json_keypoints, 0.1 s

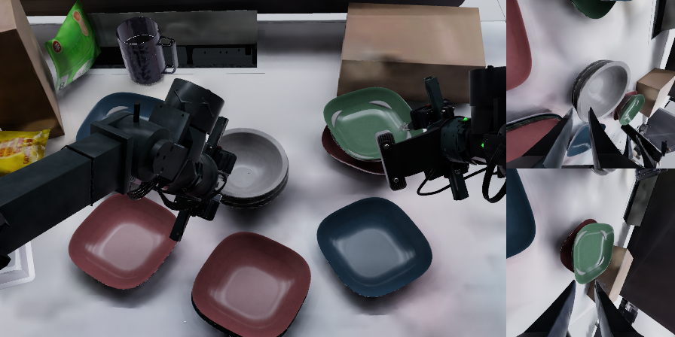R 499 -239 113, 65 28 -71, 65 27 71, 30. L 438 46 92, 43 -26 -87, 77 -40 50, 24. Camera 7 0 708, 60 0 -80, -3 -100 -2
{"right": {"points": [420.8, -272.0, 198.1, 482.6, -245.6, 95.6, 515.1, -232.0, 130.8]}, "left": {"points": [386.6, 77.0, 195.7, 455.1, 37.6, 102.7, 421.3, 55.0, 80.8]}}

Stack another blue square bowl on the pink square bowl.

{"right": {"points": [420.8, -272.0, 198.1, 482.5, -245.6, 95.5, 515.1, -232.0, 130.8]}, "left": {"points": [392.9, 109.3, 215.7, 465.5, 67.5, 126.8, 432.2, 85.2, 102.6]}}
